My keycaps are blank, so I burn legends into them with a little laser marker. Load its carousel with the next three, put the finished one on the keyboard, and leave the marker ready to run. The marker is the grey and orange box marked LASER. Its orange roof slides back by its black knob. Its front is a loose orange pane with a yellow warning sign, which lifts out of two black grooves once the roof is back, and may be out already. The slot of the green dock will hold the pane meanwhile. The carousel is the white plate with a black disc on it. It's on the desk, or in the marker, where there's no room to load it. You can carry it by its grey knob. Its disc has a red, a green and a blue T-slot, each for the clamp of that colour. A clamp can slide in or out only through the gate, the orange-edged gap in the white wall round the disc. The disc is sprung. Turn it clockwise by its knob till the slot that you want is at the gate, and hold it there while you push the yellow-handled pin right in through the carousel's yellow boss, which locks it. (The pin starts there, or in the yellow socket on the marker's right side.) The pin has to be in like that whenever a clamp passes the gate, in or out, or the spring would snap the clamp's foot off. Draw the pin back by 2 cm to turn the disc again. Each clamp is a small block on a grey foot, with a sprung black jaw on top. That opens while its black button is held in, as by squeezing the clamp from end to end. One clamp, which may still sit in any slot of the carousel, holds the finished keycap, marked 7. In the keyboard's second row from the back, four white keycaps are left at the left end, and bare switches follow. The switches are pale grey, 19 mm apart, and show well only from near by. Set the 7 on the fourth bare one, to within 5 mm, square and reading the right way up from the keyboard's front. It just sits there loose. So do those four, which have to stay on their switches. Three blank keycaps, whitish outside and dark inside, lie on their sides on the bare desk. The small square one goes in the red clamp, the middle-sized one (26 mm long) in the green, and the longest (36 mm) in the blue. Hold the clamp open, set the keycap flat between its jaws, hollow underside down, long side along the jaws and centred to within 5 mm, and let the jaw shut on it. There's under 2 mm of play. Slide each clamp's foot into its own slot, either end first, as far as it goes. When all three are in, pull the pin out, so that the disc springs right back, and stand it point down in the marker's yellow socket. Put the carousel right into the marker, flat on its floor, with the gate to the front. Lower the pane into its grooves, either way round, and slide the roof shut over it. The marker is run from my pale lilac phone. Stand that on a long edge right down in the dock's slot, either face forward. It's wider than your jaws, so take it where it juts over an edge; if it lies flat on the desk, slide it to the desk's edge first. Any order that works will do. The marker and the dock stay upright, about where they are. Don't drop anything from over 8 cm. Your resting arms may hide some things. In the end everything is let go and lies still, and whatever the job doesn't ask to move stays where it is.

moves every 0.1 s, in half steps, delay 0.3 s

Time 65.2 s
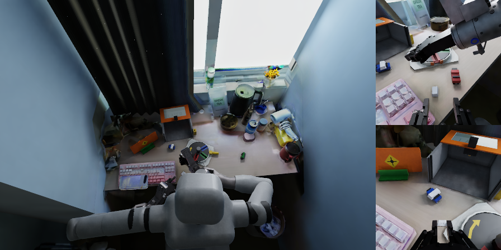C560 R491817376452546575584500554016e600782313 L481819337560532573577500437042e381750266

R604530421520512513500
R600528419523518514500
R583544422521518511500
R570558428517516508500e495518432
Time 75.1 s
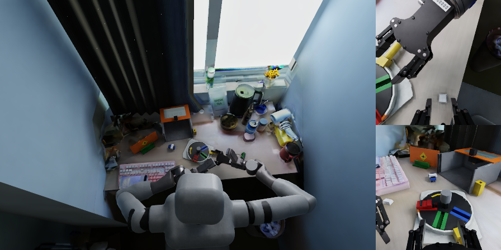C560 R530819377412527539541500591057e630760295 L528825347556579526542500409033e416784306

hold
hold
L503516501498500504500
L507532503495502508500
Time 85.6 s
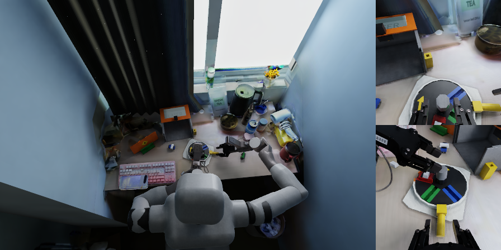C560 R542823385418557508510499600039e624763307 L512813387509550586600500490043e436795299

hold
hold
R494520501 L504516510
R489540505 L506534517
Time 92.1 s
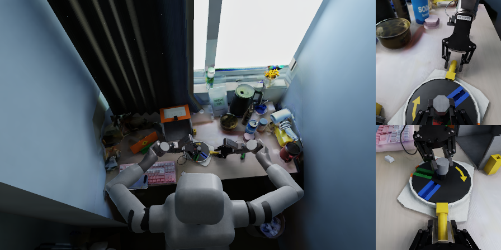C560 R540831385418557508510500599031e622766308 L515821389584551518521500402026e408771314

R548452498498504485532
R573460497495508470532
R600480494492512453522
R614496490490514443505
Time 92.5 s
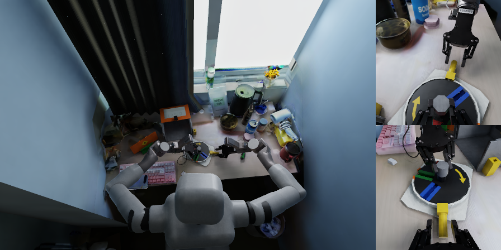C560 R543826384420559508511501599039e624763307 L515821389584551518521500402026e408771314

R617502488488514439500
R615500487488514439500
R602500490489512445500
R590498493491512451500
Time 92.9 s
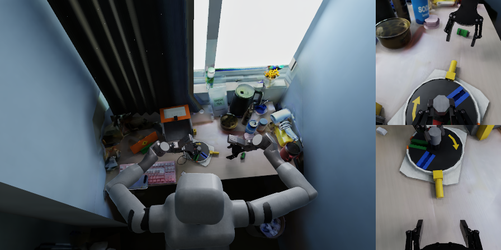C560 R563824383446584509521503598065e630753304 L515821389584551518521500402026e408771314

R565498495493508466500
R541498498496506479500
R521500499498504489500
R506500499
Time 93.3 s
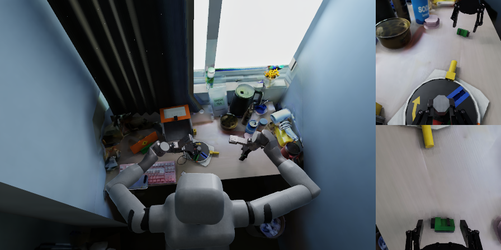C560 R583825380481598505530501595065e631748305 L515821389584551518521500402026e408771314

hold
hold
hold
R494514501496500490500
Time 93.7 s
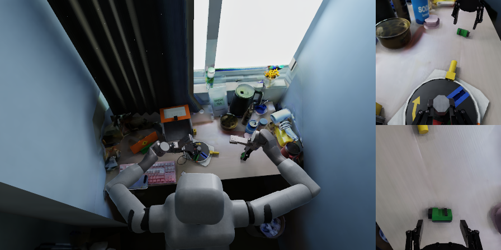C560 R587825380488599504532500595065e631748307 L515821389584551518521500402026e408771314

R486528504493500481500
R478530507495500484500
R485524507496500490500
R497520502499500494500e492488521
R498518501e498484515
R507508503501500497468
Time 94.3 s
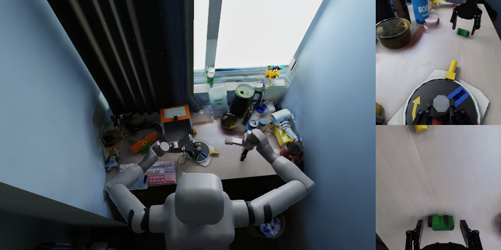C560 R585830381498600501532500595065e628750312 L515821389584551518521500402026e408771314

R505500504500502500468
R501500502500500500478
R501500502500500500493
R501500502500500500493
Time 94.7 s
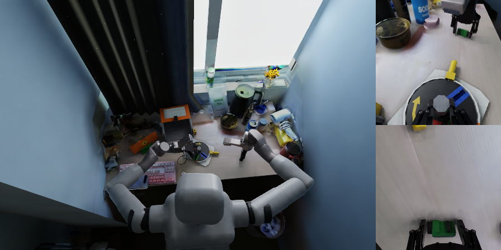C560 R584833381500600500532500595048e627749315 L515821389584551518521500402026e408771314

R501500502500500500493
R493476500501500506490
R485452498505500511490
R452438495514502529490
R419440487519504545490
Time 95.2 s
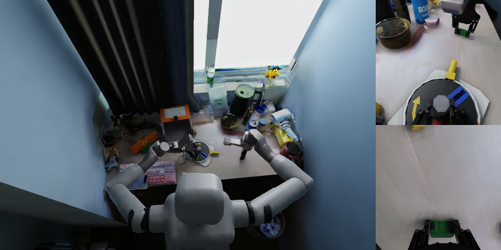C560 R584832381499600500532500595041e627748314 L515821389584551518521500402026e408771314

R400466475519504549490
R391490469518502548490
R386504460515502547490
R385504463515502547490
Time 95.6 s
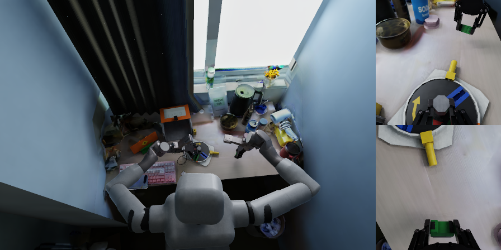C560 R568820380470595513534498594041e632747305 L515821389584551518521500402026e408771314

R384506462515502547490
R382506463515502547490
R381506461515502547490
R377504459514502548490
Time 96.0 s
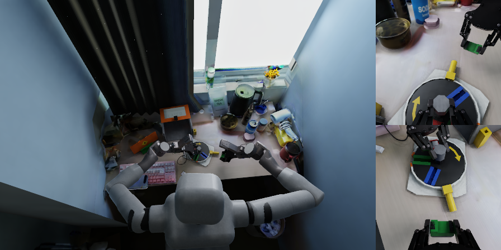C560 R546819375443579524536497593041e633749298 L515821389584551518521500402026e408771314

R379504458512500546490e467582481
R384506462514500545490e456596478
R410518476509504537490
R430536482503502524490
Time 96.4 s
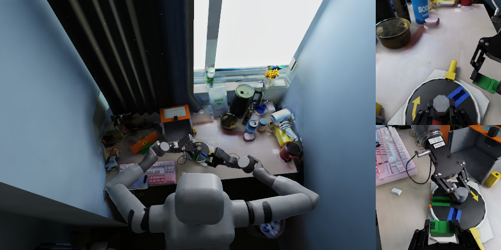C560 R519818368419548534537497593041e630759295 L515821389584551518521500402026e408771314

R452538495501502513490
R464534499501500509490
R484520501
R494508499
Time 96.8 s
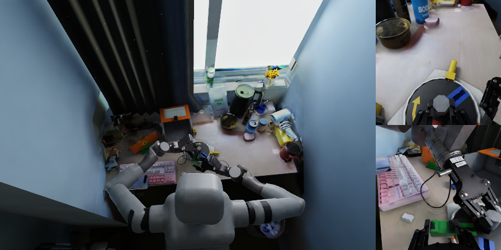C560 R505821365412530537539499592041e623772293 L515821389584551518521500402026e408771314

hold
hold
R502500503
R503502505
